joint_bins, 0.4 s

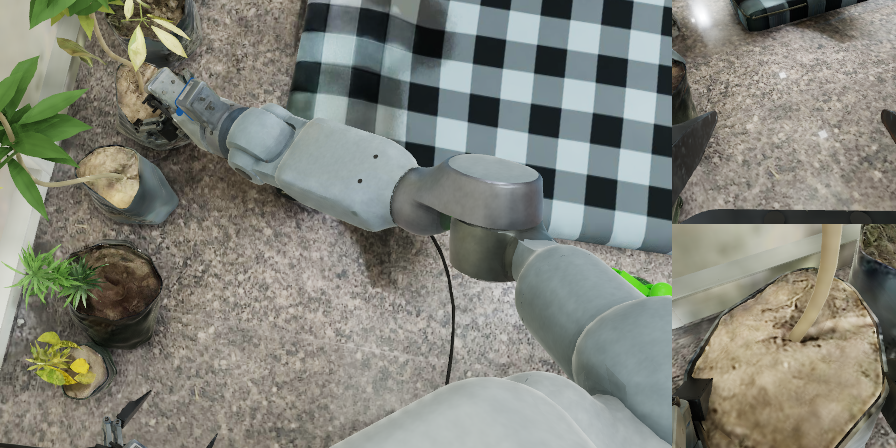R joints -24 86 -35 32 45 -2 2, 680 34 82, 71 38 -59, 48 -88 0, 77. L joints 61 -14 46 -104 -29 -26 -2, 220 169 181, 43 -73 -53, -86 -51 -1, 101. Camera 115 4 1329, 20 -10 -97, -47 -88 0

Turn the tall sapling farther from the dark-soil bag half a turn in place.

128 129 128 126 128 129 127 93 128 128 128 128 128 128 128 255
